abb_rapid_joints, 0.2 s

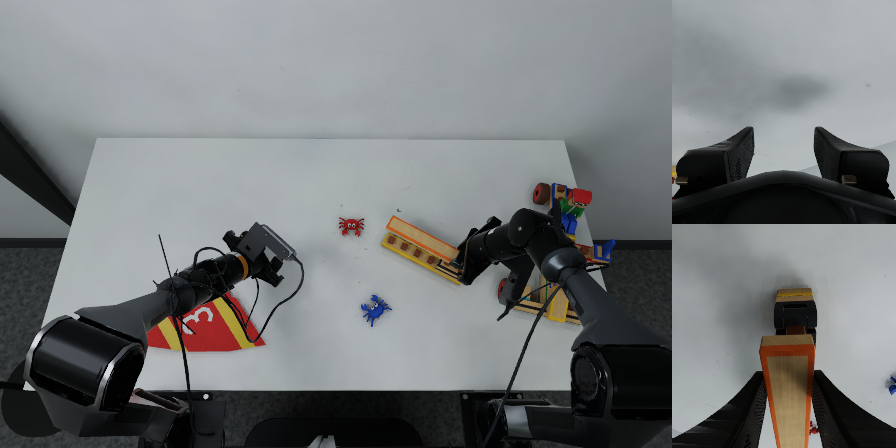R joints 0 89 -52 18 49 110, 298 -246 89, 17 23 -96, -86 51 -3, 31. L joints -20 91 -32 48 -12 -28, 325 145 54, 56 -34 -75, 64 75 14, 52. Camera -4 14 884, 42 -1 -91, 1 -100 1
T_ROB_R: MoveAbsJ [0.4,89.1,-51.9,17.7,48.9,109.6], vmax, fine, tool0;
T_ROB_R: g_MoveTo 30.8;
T_ROB_L: MoveAbsJ [-19.9,91.0,-32.1,48.4,-11.8,-28.0], vmax, fine, tool0;
T_ROB_L: g_MoveTo 52.3;

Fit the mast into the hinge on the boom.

T_ROB_R: MoveAbsJ [0.4,89.2,-51.0,17.7,48.8,109.5], vmax, fine, tool0;
T_ROB_R: g_MoveTo 16.8;
